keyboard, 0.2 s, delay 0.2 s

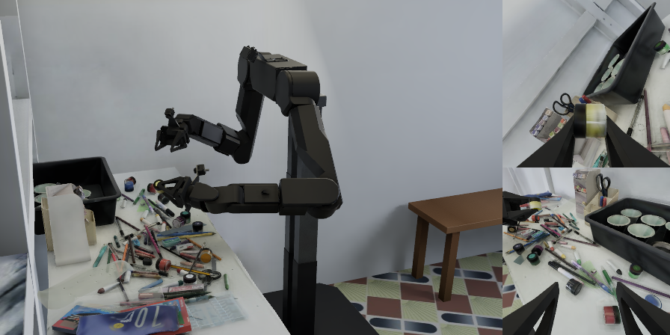R -306 636 1941, -36 33 -88, -92 5 39, 60. L -266 653 1609, -93 -9 35, 13 81 57, 29. Base. Camera 806, 0 34 94, 100 0 0

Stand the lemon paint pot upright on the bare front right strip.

R> d2 r1 s10 k1 q6 x1 L> d1 w16 k5 e6 j1 x11
